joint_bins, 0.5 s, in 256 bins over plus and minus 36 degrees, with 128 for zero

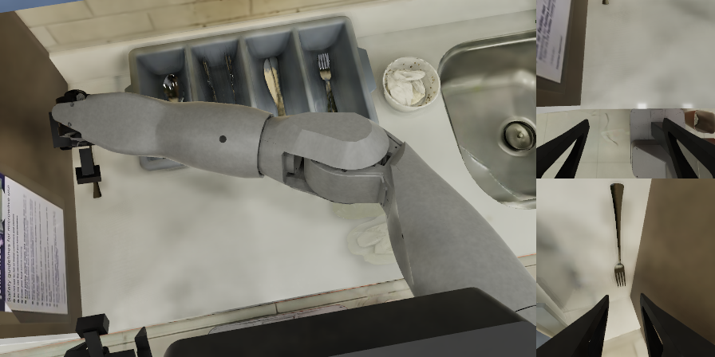R joints -64 8 89 57 45 18 56, 591 347 114, 27 30 -92, -8 95 29, 39. L joints -59 -8 20 -145 -10 48 28, 186 303 110, 57 -1 -82, 1 -100 1, 89. Camera 177 33 991, 29 -5 -96, -16 -99 0

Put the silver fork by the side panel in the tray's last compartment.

130 130 130 128 132 123 123 115 128 128 128 128 128 128 128 253
